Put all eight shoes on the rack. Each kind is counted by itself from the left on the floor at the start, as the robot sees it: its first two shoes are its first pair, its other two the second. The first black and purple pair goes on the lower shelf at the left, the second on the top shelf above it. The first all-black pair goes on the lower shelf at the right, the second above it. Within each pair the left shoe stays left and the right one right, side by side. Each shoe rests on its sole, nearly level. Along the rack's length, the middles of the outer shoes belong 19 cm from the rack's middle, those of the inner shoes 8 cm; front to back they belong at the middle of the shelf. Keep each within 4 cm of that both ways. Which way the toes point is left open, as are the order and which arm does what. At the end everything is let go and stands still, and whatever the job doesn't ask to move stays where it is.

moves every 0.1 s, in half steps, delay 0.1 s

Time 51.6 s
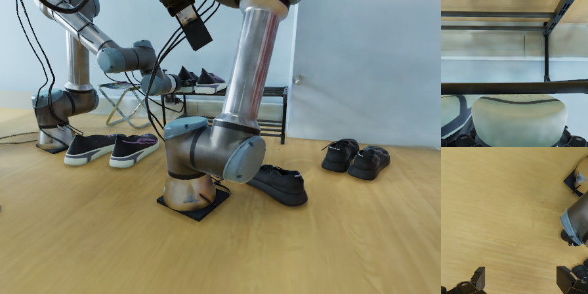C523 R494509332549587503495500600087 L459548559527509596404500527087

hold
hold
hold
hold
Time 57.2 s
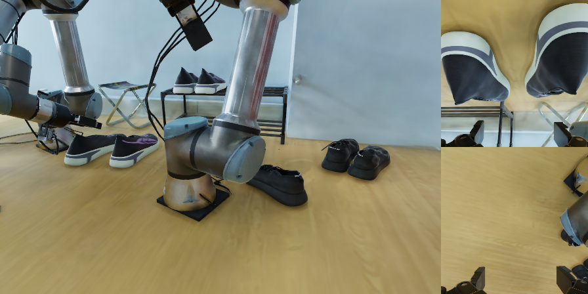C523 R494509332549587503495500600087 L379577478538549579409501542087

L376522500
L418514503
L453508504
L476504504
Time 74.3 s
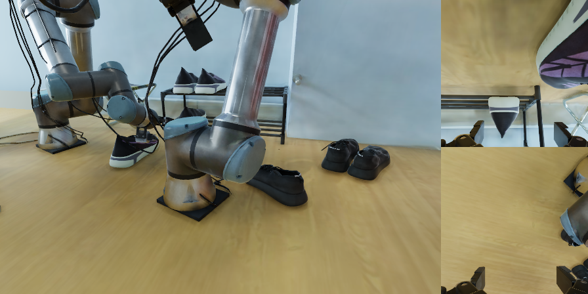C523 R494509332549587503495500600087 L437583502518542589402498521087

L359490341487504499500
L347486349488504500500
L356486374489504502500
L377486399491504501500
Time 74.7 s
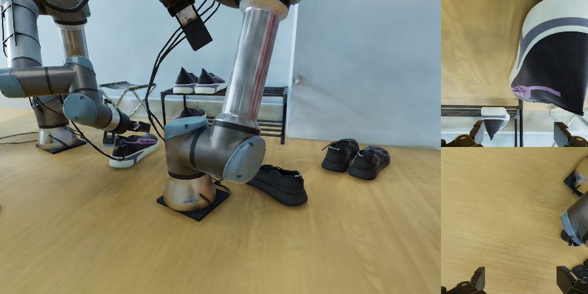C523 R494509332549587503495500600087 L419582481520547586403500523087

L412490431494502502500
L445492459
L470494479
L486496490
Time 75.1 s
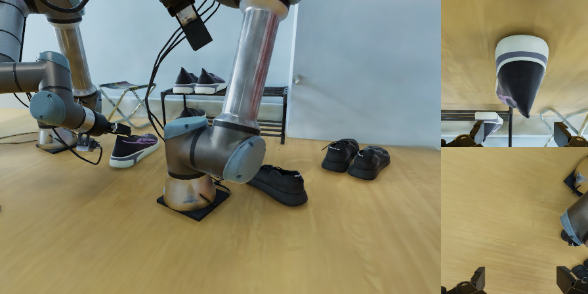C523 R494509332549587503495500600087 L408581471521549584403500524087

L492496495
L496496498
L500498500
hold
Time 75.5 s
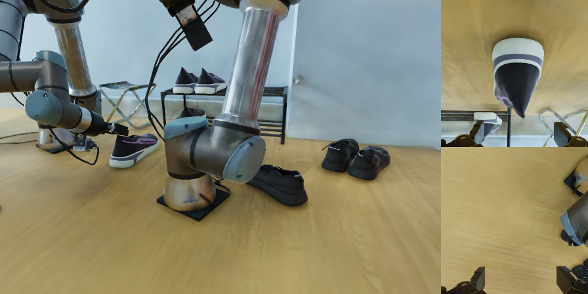C523 R494509332549587503495500600087 L406580470521550584403500524087

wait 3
L501512502503500498500
L502524503508500497500
L502534503512500497500
L503544505517500496500
L502548506518500495500
L500542504516500495500
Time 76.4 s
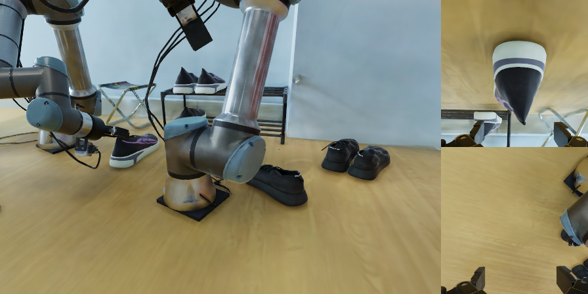C523 R494509332549587503495500600087 L407584470521546586403500524087

L502542506514500496500
L503542508512500497500
L504544509512500497500
L502546511512500497500
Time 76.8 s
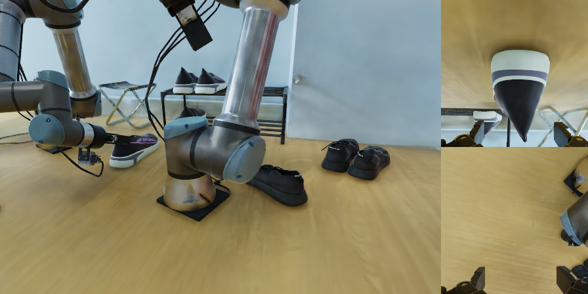C523 R494509332549587503495500600087 L407588471522541589403501524087

L503548515511500498500
L503548519507500500500
L504548521
L506544527
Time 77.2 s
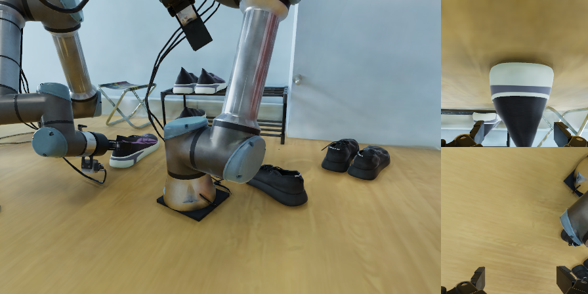C523 R494509332549587503495500600087 L407594472522537590403501524087

L505542530
L507540533
L507536536
L507532541
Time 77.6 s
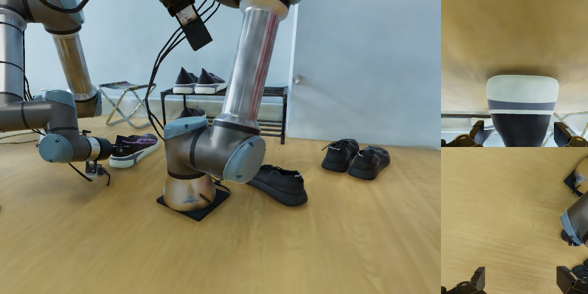C523 R494509332549587503495500600087 L408598475522537590403500523087

L507524541
L506516539
L507510533
L506506527
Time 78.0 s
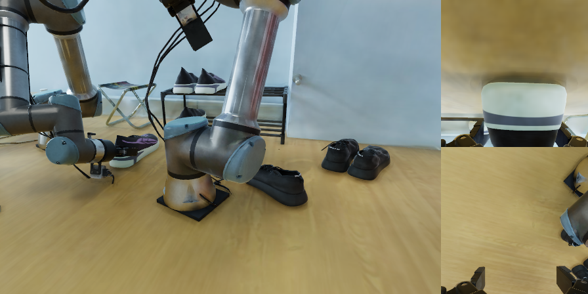C523 R494509332549587503495500600087 L409601480522537590403500523087

L503502519
L501502513
L501502509502500499460
L500502507502500499460
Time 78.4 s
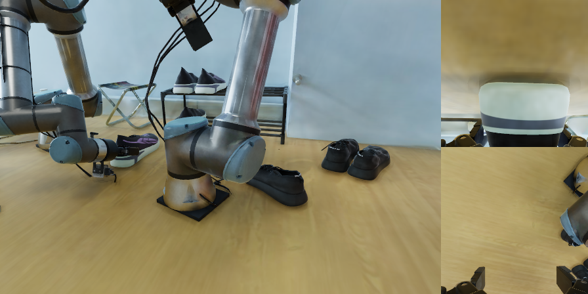C523 R494509332549587503495500600087 L410602482522537590403500524088

L500502504502500499460
L500502504
L499502503500502500460
L499502503500502500460
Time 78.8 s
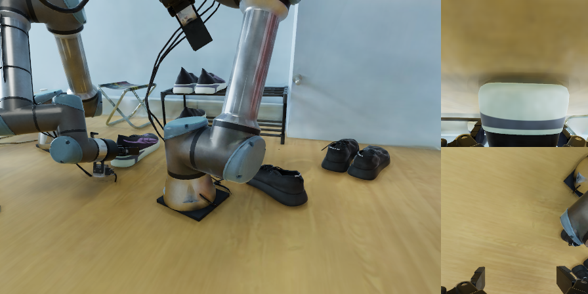C523 R494509332549587503495500600087 L410602482522536590403501523086

L499502503501502502460
hold
hold
hold
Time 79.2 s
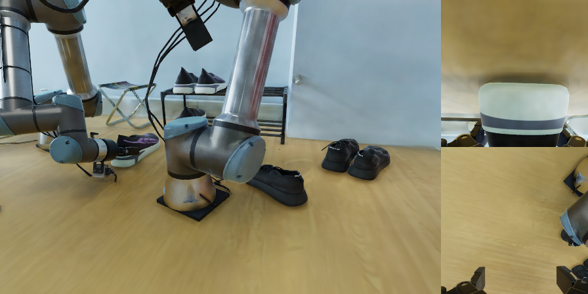C523 R494509332549587503495500600087 L410602483523536590403501524086

hold
L498494501
L498488501
L500476500502502499490
L502466499502504499490
L509460496501514497490
L516458492501522497490
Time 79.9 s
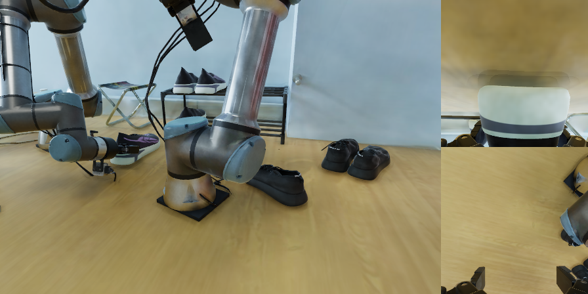C523 R494509332549587503495500600087 L410600483523536590403500525086

L524458489501530494490
L527460487501536494490
L529460486503538493490
L523470488501530494490
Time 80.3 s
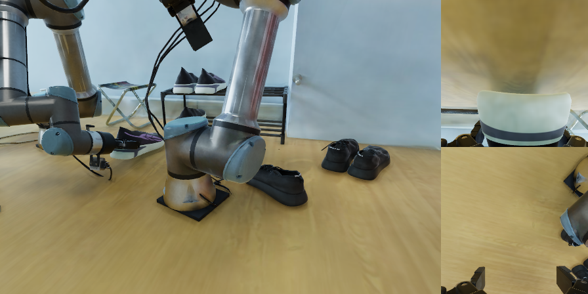C523 R494509332549587503495500600087 L413595482534535587406502535086

L525470486501532494490
L525470486501534494490
L527470487501536494490
L531468485501540494490
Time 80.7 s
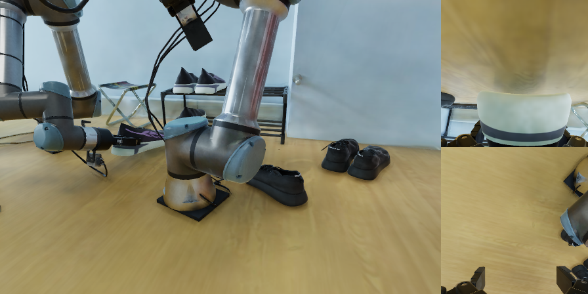C523 R494509332549587503495500600087 L416591480546534582412504548086

L532466484503542493490
L531466482502542492490
L523474488501532494490
L515482490501520497490
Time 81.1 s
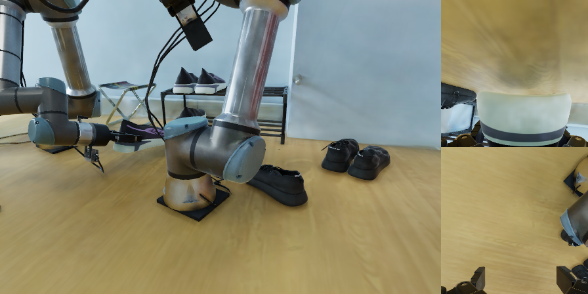C523 R494509332549587503495500600087 L420587478560532573422506562086

L508490495501512497490
L503496498
hold
hold
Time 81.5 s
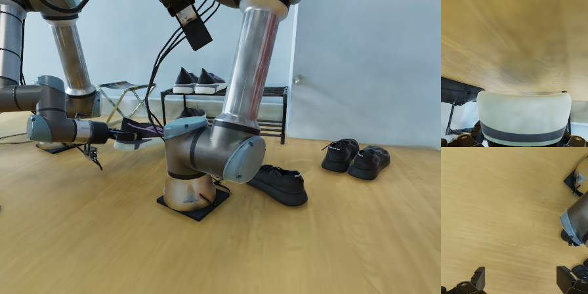C523 R494509332549587503495500600087 L421586477565531569426507567086

hold
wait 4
L508498502501498502490
L533494507501492502490
L572490520504482502490
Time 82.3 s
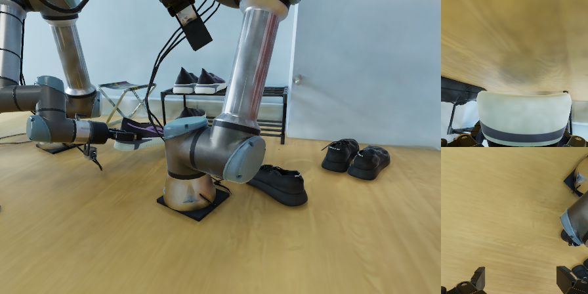C523 R494509332549587503495500600087 L421585478566531569426507567086

L620486539508474505490
L666482569510464505490
L707478606512456507490
L737478652514450507490
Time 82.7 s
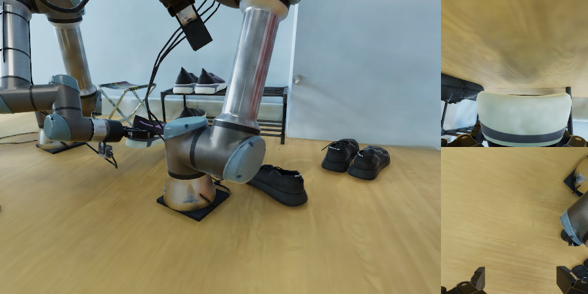C523 R494509332549587503495500600087 L434584481558530575420505560086

L690484632512460507490
L695484669512458507490
L693486702513456508490
L649490668509466506490
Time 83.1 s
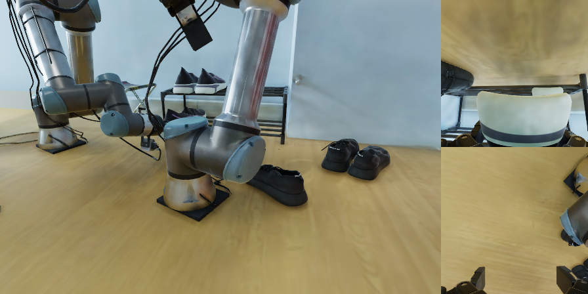C523 R494509332549587503495500600087 L459581498543527586410500544086

L648492695510464508490
L633494705510466508490
L618494705509466506490
L593496676507472507490
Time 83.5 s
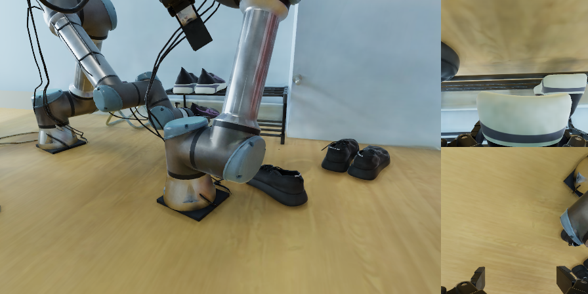C523 R494509332549587503495500600087 L477580520528524593405496530086

L562498624505482504490
L536500577502488503490
L517500541501494502490
L509502521
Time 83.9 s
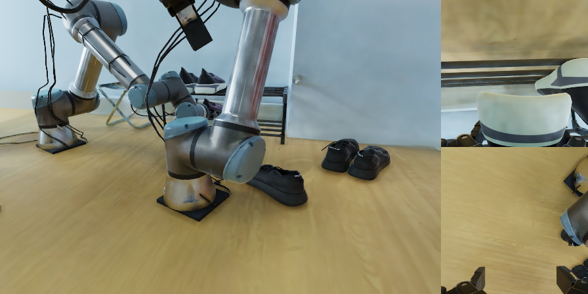C523 R494509332549587503495500600087 L486580537519523596402493521086

L504502509
L503502505
hold
hold
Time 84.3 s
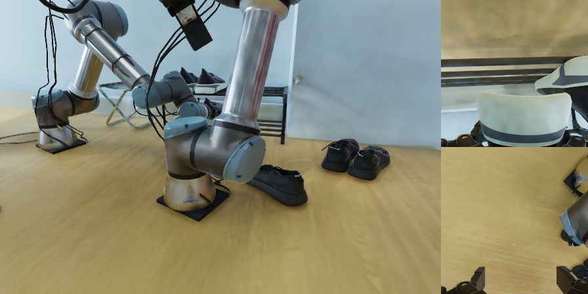C523 R494509332549587503495500600087 L486580539518523596402493520086

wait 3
L498506508499500498490
L498512518496502498490
L497518525495502496490
L496522534492502495490
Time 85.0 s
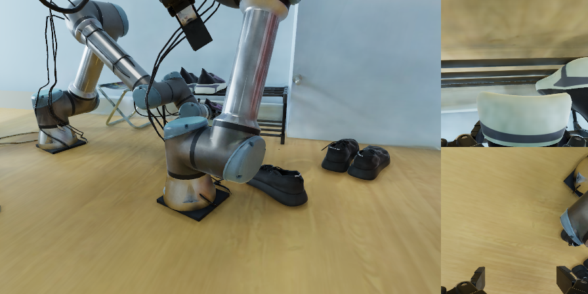C523 R494509332549587503495500600087 L487581540518523596402493520086

L495522537494502494490
L496524538494504494490
L496524538494504494490
L496526538496506493490
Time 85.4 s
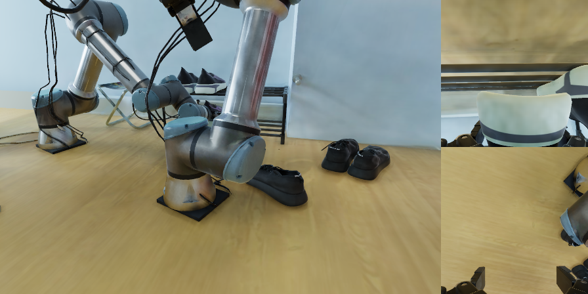C523 R494509332549587503495500600087 L486584544520525595402496521086

L496528538497506495490
L496528538498508494490
L497528533500506496490
L498526530500506496490
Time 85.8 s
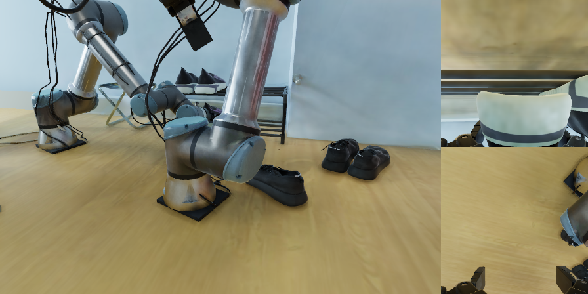C523 R494509332549587503495500600087 L486587548523526594403498524086

L499524520
L498522516
L498516508502500499514
L499510506
